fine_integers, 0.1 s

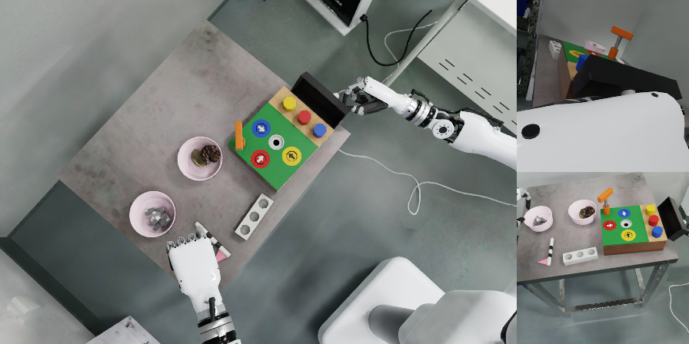R 525 -237 75, 31 95 -6, 89 -27 37, 0, tips -37 136 185, -45 159 206, -50 121 152, -70 125 143, -91 131 136. L 509 250 205, 41 -23 -88, 76 -45 47, 26, tips 22 98 202, 22 160 213, 33 118 159, 55 122 155, 77 127 151. Camera 441 145 1001, 12 -11 -99, -69 -73 0
52507,-23675,7541,-13276,-14138,-16619,0,-3742,13627,18498,-4543,15872,20555,-5003,12139,15202,-7023,12483,14305,-9115,13056,13597,50926,24990,20529,23443,13416,3451,2573,2156,9761,20160,2226,15958,21345,3304,11813,15922,5485,12186,15467,7660,12664,15085

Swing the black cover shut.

52477,-23389,7847,-13236,-14172,-16641,0,-3742,13627,18498,-4543,15869,20554,-5002,12139,15201,-7021,12483,14302,-9114,13056,13597,50930,24991,20504,23435,13440,3458,2952,2156,9769,20159,2226,15955,21344,3304,11813,15921,5485,12186,15467,7660,12664,15085
